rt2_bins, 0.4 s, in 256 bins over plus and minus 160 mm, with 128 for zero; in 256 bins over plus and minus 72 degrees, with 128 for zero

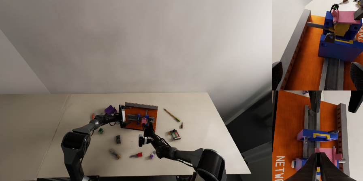R 319 -43 142, 84 39 -39, 44 -5 90, 7. L 405 58 152, 39 -84 -36, -78 -9 -62, 96. Camera -52 34 926, 67 -2 -74, -1 -100 2

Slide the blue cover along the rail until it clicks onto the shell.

0 128 128 128 128 128 128 255 123 120 116 132 128 120 8
